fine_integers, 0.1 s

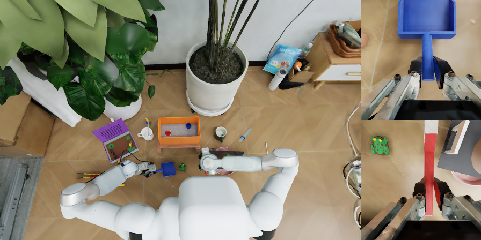R 299 -91 171, 11 0 -99, 16 -99 2, 14. L 306 249 79, 8 -45 -89, -99 -16 -1, 17. Camera 44 59 1506, 41 0 -91, -5 -100 -2
29873,-9093,17060,31162,2492,1778,1370,30557,24857,7934,21282,-18143,5194,1684

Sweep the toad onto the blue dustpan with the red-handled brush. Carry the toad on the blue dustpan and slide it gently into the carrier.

28956,-7233,14792,31162,3158,1527,0,30564,24857,7938,21274,-18143,5182,0
